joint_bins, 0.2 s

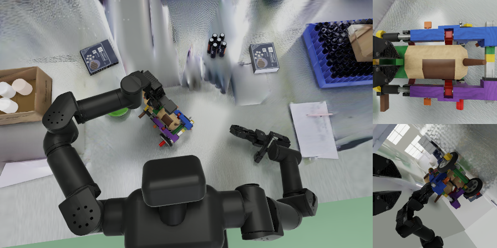R joints -169 -138 178 -76 122 -20 -83, 339 -270 138, 35 93 11, -69 18 70, 22. L joints -91 32 -102 -98 -3 18 -77, 467 85 168, 1 1 -100, -67 74 0, 10. Camera 43 -41 1224, 30 -1 -96, -4 -100 -1

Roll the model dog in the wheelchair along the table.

128 128 128 128 128 128 128 53 129 136 129 117 130 151 128 0
